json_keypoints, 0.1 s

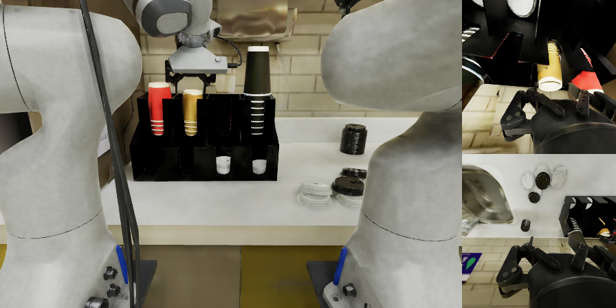R 354 -284 396, 50 2 -87, -2 100 0, 88. L 550 132 233, 58 15 -80, -21 98 3, 80. Camera -324 -5 340, 94 1 -34, 1 -100 0
{"right": {"points": [293.5, -286.0, 499.9, 354.9, -337.8, 395.7, 352.3, -230.2, 396.3]}, "left": {"points": [480.2, 113.9, 329.5, 539.2, 180.3, 234.6, 560.1, 82.8, 231.8]}}

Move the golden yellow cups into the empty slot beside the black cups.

{"left": {"points": [490.5, 112.3, 323.6, 551.6, 174.8, 227.5, 570.8, 76.9, 227.8]}}
